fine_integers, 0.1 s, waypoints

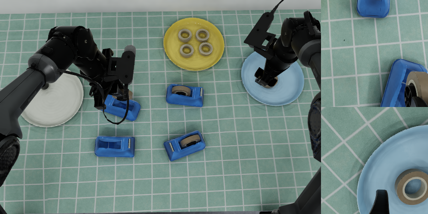R 395 -319 87, 16 0 -99, 79 -60 13, 72. L 325 75 119, -2 -37 -93, -99 10 -2, 11. Camera -1 0 858, 35 -3 -93, -3 -100 3
39490,-31907,8729,27360,13775,2138,7165,32508,7487,11902,19112,-21185,3852,1147

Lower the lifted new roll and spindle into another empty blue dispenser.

39651,-33312,7329,27824,13851,956,7208,32109,7498,11102,18494,-21774,3465,98
